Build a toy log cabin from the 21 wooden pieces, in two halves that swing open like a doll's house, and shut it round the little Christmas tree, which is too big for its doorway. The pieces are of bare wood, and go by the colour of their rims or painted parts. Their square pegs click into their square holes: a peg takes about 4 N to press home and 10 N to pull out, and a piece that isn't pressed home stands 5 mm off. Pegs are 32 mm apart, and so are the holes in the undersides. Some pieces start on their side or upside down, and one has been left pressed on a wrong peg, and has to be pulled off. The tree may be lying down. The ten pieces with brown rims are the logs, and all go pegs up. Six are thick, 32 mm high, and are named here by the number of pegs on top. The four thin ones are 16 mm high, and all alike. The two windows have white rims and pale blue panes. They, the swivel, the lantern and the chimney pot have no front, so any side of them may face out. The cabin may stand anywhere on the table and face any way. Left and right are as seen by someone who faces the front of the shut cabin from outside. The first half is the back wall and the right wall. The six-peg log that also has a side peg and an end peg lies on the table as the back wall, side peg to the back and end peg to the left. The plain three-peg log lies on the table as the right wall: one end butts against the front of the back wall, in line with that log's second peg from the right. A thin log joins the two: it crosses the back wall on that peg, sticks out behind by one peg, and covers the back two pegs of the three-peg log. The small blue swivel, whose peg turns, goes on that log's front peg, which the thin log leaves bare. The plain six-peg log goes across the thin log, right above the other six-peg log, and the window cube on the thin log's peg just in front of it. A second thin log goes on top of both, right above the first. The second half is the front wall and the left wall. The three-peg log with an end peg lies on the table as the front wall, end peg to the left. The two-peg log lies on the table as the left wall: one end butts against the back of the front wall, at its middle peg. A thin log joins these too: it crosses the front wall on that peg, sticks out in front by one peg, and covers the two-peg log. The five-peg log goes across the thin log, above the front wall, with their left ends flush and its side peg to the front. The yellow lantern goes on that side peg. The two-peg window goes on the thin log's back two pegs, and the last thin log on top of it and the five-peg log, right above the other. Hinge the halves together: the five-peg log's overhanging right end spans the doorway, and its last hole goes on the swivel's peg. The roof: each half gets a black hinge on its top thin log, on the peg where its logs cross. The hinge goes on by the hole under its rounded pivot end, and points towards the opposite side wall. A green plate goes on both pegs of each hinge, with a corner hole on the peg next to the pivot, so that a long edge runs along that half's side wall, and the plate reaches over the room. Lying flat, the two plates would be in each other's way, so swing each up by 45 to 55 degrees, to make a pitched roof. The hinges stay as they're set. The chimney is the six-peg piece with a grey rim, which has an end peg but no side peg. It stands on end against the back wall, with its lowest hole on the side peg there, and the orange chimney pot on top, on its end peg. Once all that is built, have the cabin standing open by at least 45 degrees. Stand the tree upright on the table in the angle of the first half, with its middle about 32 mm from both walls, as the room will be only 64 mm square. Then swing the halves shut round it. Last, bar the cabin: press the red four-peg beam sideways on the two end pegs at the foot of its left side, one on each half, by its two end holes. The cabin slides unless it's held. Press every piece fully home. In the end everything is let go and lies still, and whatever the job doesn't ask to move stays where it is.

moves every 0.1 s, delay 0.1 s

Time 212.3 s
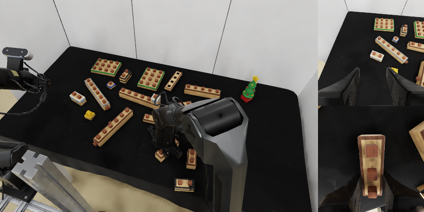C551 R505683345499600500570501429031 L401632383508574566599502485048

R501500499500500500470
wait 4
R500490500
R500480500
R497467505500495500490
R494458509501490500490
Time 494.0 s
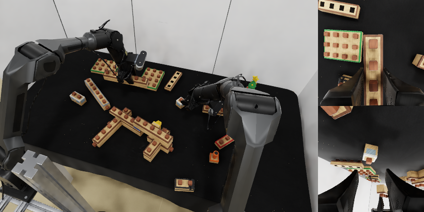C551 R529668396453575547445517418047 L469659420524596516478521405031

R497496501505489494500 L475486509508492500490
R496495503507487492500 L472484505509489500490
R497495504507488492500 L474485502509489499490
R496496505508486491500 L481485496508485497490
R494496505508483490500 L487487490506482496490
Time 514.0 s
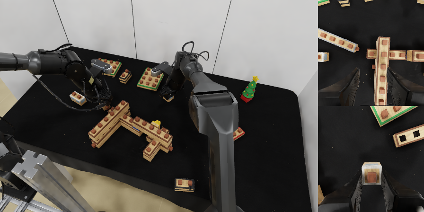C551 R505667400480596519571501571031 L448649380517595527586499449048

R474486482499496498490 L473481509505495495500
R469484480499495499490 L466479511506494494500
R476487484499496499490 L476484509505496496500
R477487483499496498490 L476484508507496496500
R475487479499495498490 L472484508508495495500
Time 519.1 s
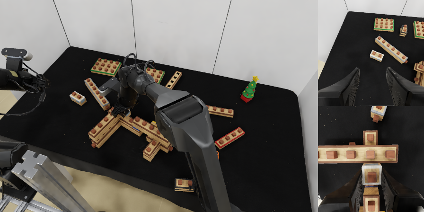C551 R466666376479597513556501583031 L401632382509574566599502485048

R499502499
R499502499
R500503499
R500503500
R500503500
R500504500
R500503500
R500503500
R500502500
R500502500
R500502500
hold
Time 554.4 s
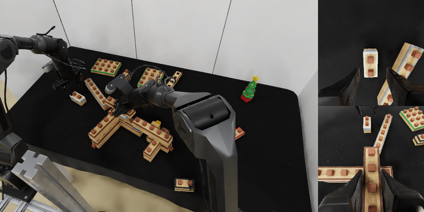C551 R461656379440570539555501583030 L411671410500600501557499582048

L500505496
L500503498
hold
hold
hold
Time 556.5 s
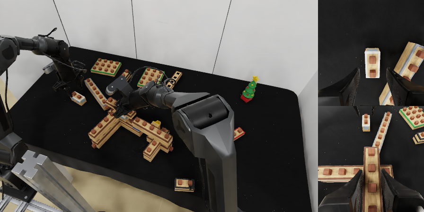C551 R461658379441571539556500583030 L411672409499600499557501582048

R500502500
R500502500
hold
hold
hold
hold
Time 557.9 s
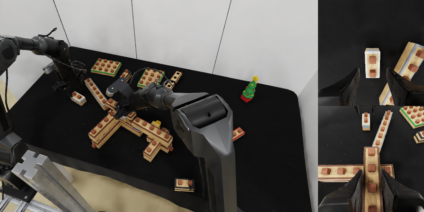C551 R461659379441571539556500583030 L411672409499600499557501582048

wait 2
R500501500499499500490
R502512496497499498490
R503523493495498496490
R506534488493497495490
R509547483491497493490
R512559478489496491490
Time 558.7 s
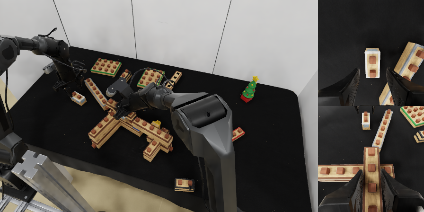C551 R461660379441571539556500583030 L411672409499600499557501582048

R512556478489497492490
R509552484492498494490
R507555487493498496490
R507555486493498495490
R507551486493498494490
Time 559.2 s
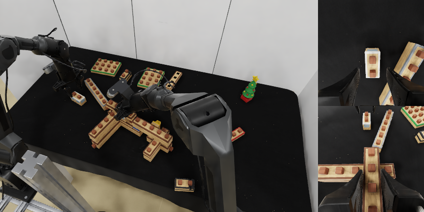C551 R461661379439569539555501584030 L411672409499600499557501582048

R509552485492499493490
R509551485491499492490
R509536487492499492490
R508521489492499492490
R505509495495501495490
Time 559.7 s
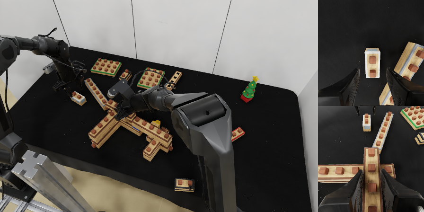C551 R461661379439569539555501584030 L411672409499600499557501582048

R501494501499502499490
R501496500
R501498499
R501498499
R501498499
R501498499
R501498499
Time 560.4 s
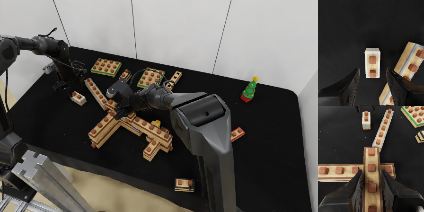C551 R461661379441571539555501583030 L411672409499600499557501582048

R501498499
hold
hold
hold
hold
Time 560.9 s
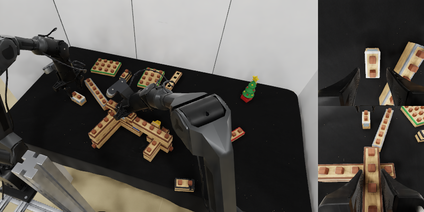C551 R461661379441571539556501583030 L411672409499600499557501582048

hold
hold
R500499501500500500518
R500499501500500500518
R500499501500500500514
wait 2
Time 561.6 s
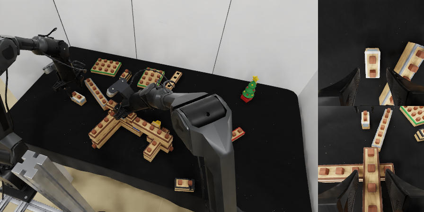C551 R461661379442571539556501583047 L411672409499600499557501582048

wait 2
L500508500
L500515500
L501518500
L501516500
L501513500
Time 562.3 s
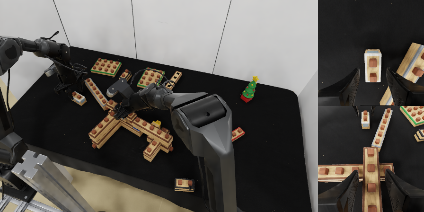C551 R461661379441571539556501583047 L411678409499600499557502582048

L500511500
L500510500
L500510500
L500509500
L500508500
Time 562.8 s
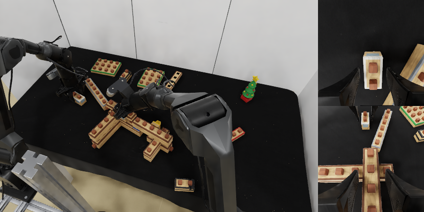C551 R461660379441571539556501583047 L411681409499600499557501582048

L500507500
L500505500
L500503499
L500502499499500500460
L500501499499500500460
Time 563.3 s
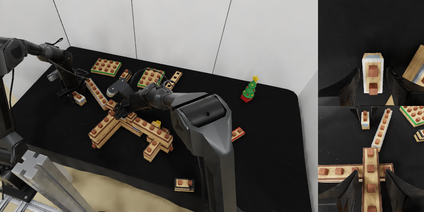C551 R461661379442571539556501583047 L411683409499600499557501582033

L500501499500500500467
L500500500500500500470
L500500500500500500470
L500500500500500500470
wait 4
R506491496 L500490500
R512483493 L500479501
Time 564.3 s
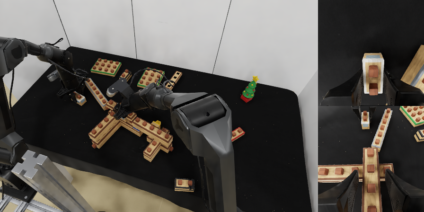C551 R462660379442571539556500583047 L411682409499600498557502582031

R525470486500501501500 L510463501501504500490
R536462481499503501500 L520448502502508499490
R541466482498506501500 L529450501503512499490
R541473486497508500500 L533458498503514499490
R541480488496509500500 L535465496503515499490
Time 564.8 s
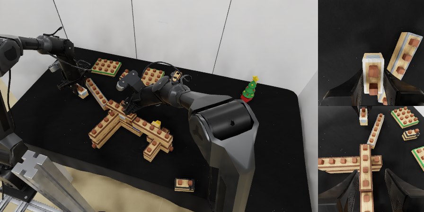C551 R475647376444571543560500580047 L419669409500600500565500576031

R529488490497507500500 L524475497503511499490
R529489490497509501500 L524476496503511499490
R533489490497511501500 L527474495504512499490
R540487490496513501500 L532471493504515499490
R530490492497509500500 L524476495504512499490
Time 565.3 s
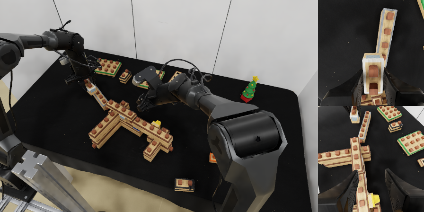C551 R491641374451572549572502570047 L433660406502600503579497562031

R530492490497510500500 L524476493503512499490
R534492488497511500500 L526475491503512499490
R540491486496514501500 L531472489504514499490
R530493489497511501500 L523477492504511499490
R530494487497511501500 L523478490503512499490
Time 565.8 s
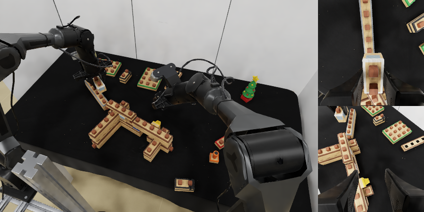C551 R504637371459574553581503558047 L444654402504600505587494548031

R533495485497513501500 L525478487503513499490
R539493482497515500500 L529476483503515498490
R529495486498511500500 L521479488503511498490
R529496484498512500500 L521481486503512499490
R532497481498514501500 L525482483502513499490
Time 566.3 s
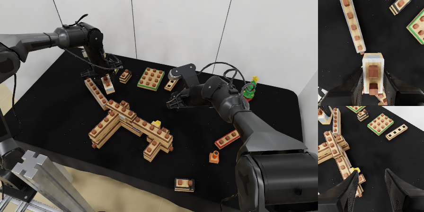C551 R516634367468575558589504545047 L453649397505600506594493534031

R536496479497516501500 L529481479502516499490
R538496477498517500500 L531482476502517499490
R537497475498517500500 L531485474502517499490
R534498476498516500500 L528488475502516499490
R533499475498517501500 L527492473501516500490
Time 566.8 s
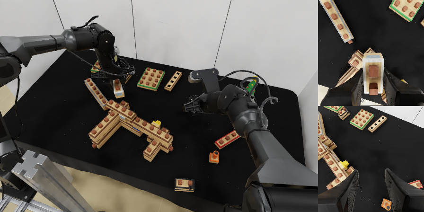C551 R532632359482576562597504524047 L466645387508600506599492512031

R534499474499518501500 L527495471501517501490
R531500474499517501500 L525497473501516501490
R529500474499516500500 L524501471500517502490
R529501473499517500500 L524504470500517502490
R527502473499516500500 L523505470500516502490
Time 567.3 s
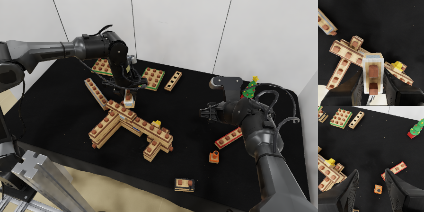C551 R545630350497577564600503500047 L477646374507600504599493489031

R526502472500517500500 L522506469500516502490
R525503472500517500500 L521507468500516502490
R524503472500517500500 L520508468500516502490
R523503472501517500500 L519509467500516503490
R522503471501517500500 L518509466500517502490
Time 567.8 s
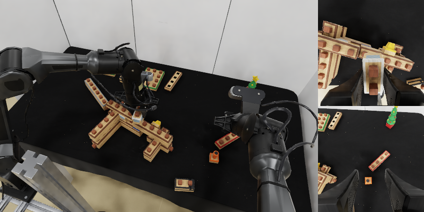C551 R557630340514576564597502477047 L486651360504600501595497468031

R521504472501516500500 L517509466500516502490
R518504474501515500500 L515512467500515502490
R514504478501513500500 L514513472501514501490
R511504481501511500500 L512512477501512501490
R509504484501509500500 L511510482501510500490
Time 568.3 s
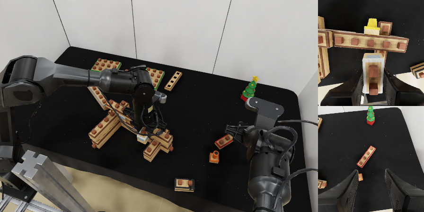C551 R564630331527575561591501458047 L490658346498600499586501449031

R506504487500506500500 L510507487501507499490
R503504492500504500500 L509506494501505498490
R501503495 L508506499501503498490
R500503497 L506506502
R499503498 L505506503
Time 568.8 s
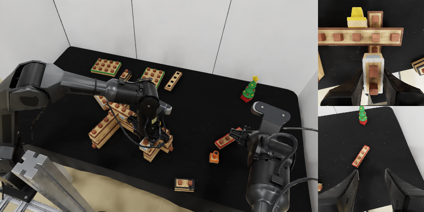C551 R566630329531574560588501453047 L493662342497600500583502444031

R499503498 L505506503
R498503498 L504507503
R499502498 L502508503
L501505503
L501502503
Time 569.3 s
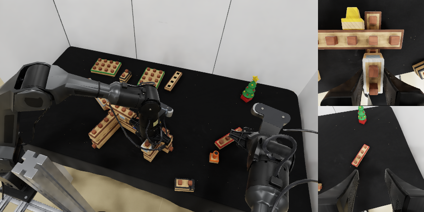C551 R566631328531574559588501453047 L493665342498600500582502443031

L501500503
L501499503
L501499503
L501499502
L500499502
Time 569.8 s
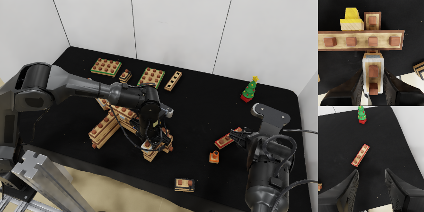C551 R566631328531574559588501453047 L494666343499600500582501443031

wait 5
L502500501
L503500502500501499490
L504501502
L504502502
L504503502
L504503501
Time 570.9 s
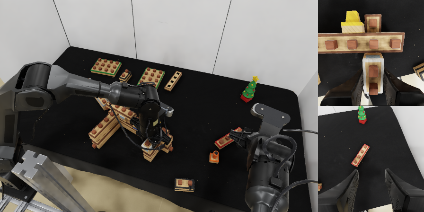C551 R566631328531574559588501453047 L494666344499600500582501442031

L504503501
L504502501
L503501501
L503501501
L503501500
